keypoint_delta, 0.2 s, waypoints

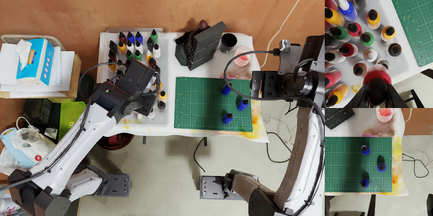R 291 592 260, 2 89 46, 100 0 -3, 98. L -62 709 262, 18 92 36, 91 -1 -42, 19. Camera 897, 0 95 31, 100 0 0

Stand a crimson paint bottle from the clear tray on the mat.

L541503499482501508517500492
